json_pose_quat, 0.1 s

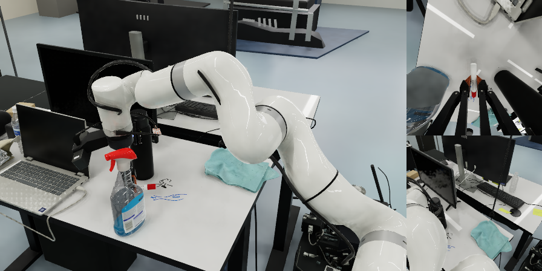R 756 -52 42, -1 -15 -99, 57 -81 11, 17. Camera 62 712 803, 43 -76 -49, -87 -49 0
{"arm": {"position": [0.756, -0.052, 0.042], "rotation": [0.068, 0.951, 0.300, -0.026], "gripper": 0.017}}

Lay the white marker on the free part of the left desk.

{"arm": {"position": [0.701, -0.088, 0.044], "rotation": [0.073, 0.957, 0.279, -0.036], "gripper": 0.000}}
